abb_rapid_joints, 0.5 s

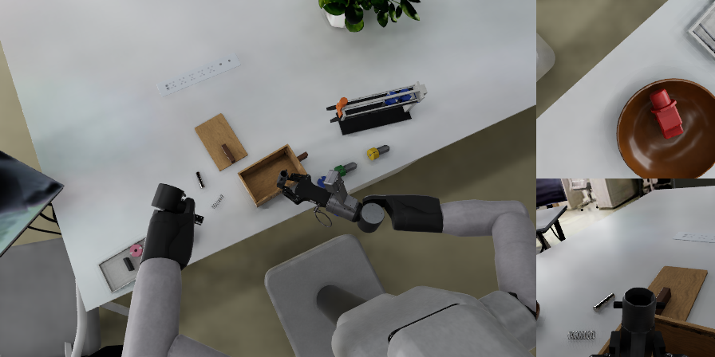R joints 28 40 -73 -105 55 -9 -22, 450 45 157, 75 64 -18, 60 -76 -23, 25. L joints -97 41 131 -66 110 -54 34, 475 336 75, -1 0 -100, 64 77 0, 31. Camera 283 172 1120, 20 -9 -98, -41 -91 0
T_ROB_R: MoveAbsJ [28.5,40.3,-73.1,-105.4,55.5,-8.6,-22.2], vmax, fine, tool0;
T_ROB_R: g_MoveTo 24.9;
T_ROB_L: MoveAbsJ [-97.1,40.7,130.6,-66.2,109.5,-53.9,34.1], vmax, fine, tool0;
T_ROB_L: g_MoveTo 30.5;

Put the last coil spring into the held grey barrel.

T_ROB_R: g_MoveTo 12.2;
T_ROB_L: MoveAbsJ [-97.2,32.0,132.6,-63.8,115.3,-47.4,41.1], vmax, fine, tool0;
T_ROB_L: g_MoveTo 30.6;
